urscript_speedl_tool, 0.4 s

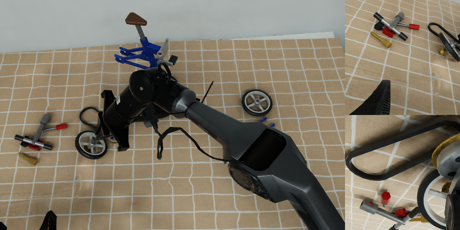R -167 726 350, -57 82 -10, 33 12 -94, 7. L -271 643 125, -1 40 92, 95 -28 13, 100. Camera 776, 0 88 48, 100 0 0

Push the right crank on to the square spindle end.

speedl(in_tool([-0.003, 0.000, -0.004, 0.00, 0.00, 0.00]), a=5) # right
rq_move(255) # right
speedl(in_tool([0.000, 0.000, 0.000, 0.00, 0.00, 0.00]), a=5) # left
rq_move(0) # left
